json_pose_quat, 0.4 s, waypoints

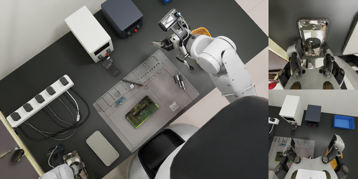R 456 -247 254, 81 12 -57, 16 -99 1, 121. L 259 370 9, -1 0 -100, -18 -98 0, 69. Camera 237 59 1081, 13 -10 -99, -61 -79 0
{"right": {"position": [0.456, -0.247, 0.254], "rotation": [0.030, -0.883, -0.073, -0.463], "gripper": 0.121}, "left": {"position": [0.259, 0.370, 0.009], "rotation": [0.000, 0.996, -0.092, -0.003], "gripper": 0.069}}

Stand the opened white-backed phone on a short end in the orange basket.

{"left": {"position": [0.257, 0.371, 0.012], "gripper": 0.052}}
